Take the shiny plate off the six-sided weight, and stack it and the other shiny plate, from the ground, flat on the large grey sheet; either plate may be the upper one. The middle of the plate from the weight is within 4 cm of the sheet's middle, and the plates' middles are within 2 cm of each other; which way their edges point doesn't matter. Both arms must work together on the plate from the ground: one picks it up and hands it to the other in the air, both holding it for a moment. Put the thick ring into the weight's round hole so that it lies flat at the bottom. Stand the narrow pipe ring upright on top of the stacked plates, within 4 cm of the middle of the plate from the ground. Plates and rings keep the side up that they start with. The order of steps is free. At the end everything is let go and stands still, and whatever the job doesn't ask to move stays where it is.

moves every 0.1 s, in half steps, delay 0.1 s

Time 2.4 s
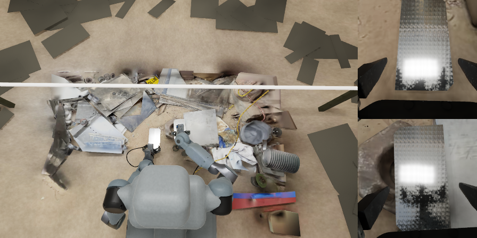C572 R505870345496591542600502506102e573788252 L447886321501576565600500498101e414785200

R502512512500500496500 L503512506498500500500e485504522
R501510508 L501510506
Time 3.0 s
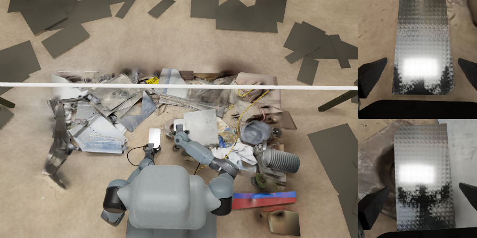C572 R505872347497591542600501506102e576785259 L448887323501576564600500498101e413786203

hold
hold
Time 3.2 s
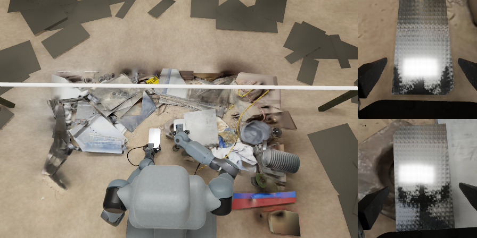C572 R505872347497591542600500506102e576785259 L448888323501577564600500498101e413786203

hold
R499510506 L501510504
R497518510 L503516510
R497520510e502488529 L504516513
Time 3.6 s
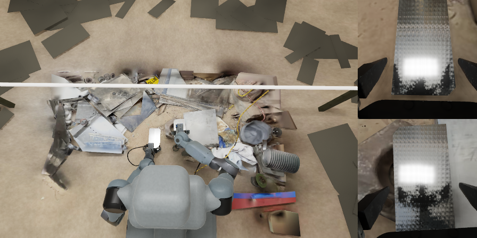C572 R505874348497591542600501505102e575785260 L448889323501577564600500498101e413786204

R499514508e508484531 L503510510
R503510508 L503510508
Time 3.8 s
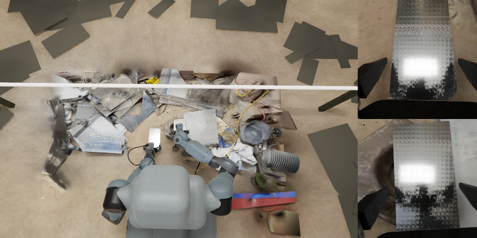C572 R505875348497591542600501505102e575784262 L448890324501577564600500498101e414787205

R501512506 L503510510e492504519
R500510504 L503506506e488502519
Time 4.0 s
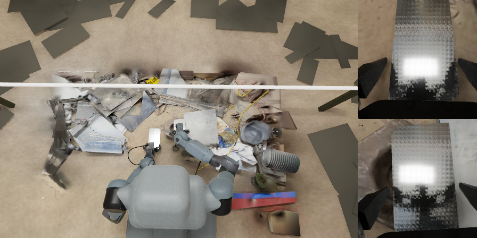C572 R505876349497591542600501505102e576783264 L448891325501577564600500498101e414787206

R499510506e505488523 L499506508
R499510508e505486527 L499510508
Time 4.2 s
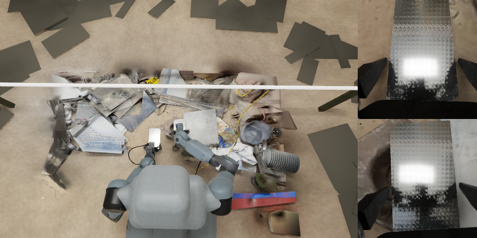C572 R505877349497591542600501505102e576783265 L448892325501577564600500498101e413787208

R503508506 L499506508
R502504502 L502502502
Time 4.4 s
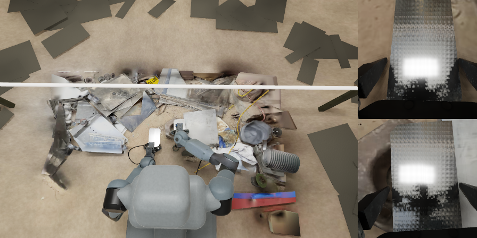C572 R505878350497591542600501505102e576782267 L448893326501577564600501498101e413788209

hold
hold
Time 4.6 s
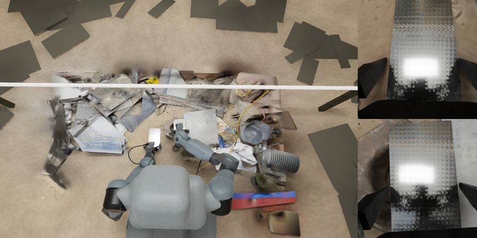C572 R505878350497591542600500505102e576782267 L448893326501577564600500498102e413788209

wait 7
R500498500
hold
hold
hold
hold
R500500500500500500460 L500500500500500500460
R502500500500500500460 L500500500500500500460
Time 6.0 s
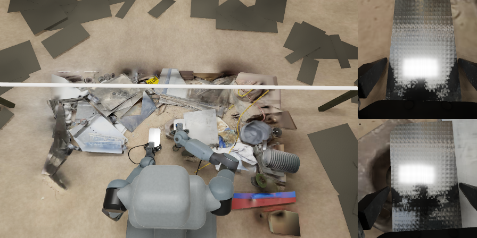C572 R505878350497591542600501506099e576782267 L448893327501576565600500498099e413788209

R502500498500500500460 L500502498500500500460
R502500500500500500460 L500502498500498500460
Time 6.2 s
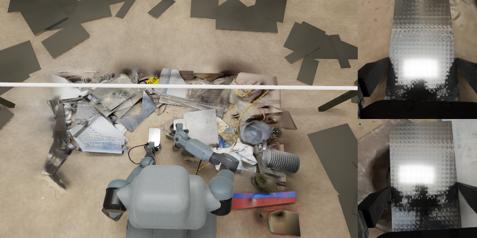C572 R505878350497591542600500506097e576782267 L448893327501576565600500498097e413788209

R500500500500500500460 L500502498500500500460
R500476500 L500474498
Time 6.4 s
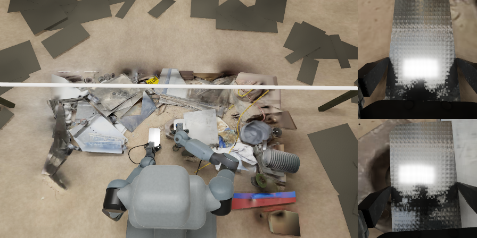C572 R505878350497591542600500506097e576782267 L448893327501576565600500498097e413788209

R500452500500498500490 L500446498
R509448505500490502490 L499420508
